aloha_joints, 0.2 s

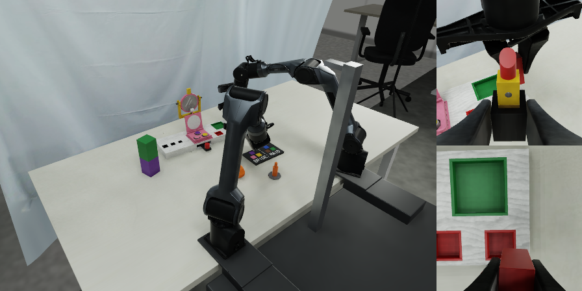R joints -4 126 -104 -6 62 33, 458 -108 94, 23 -1 -97, -13 -99 -2, 19. L joints -64 110 -46 -46 -51 31, 340 -51 137, 89 -39 -25, -43 -89 -15, 24. Camera -481 634 722, 69 -48 -54, -58 -82 0
[-1.117, 1.913, -0.809, -0.802, -0.884, 0.548, 0.24, -0.063, 2.196, -1.811, -0.110, 1.079, 0.576, 0.20]

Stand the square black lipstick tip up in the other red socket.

[-1.118, 1.871, -0.790, -0.800, -0.873, 0.549, 0.12, -0.023, 2.234, -1.786, -0.146, 1.001, 0.564, 0.07]
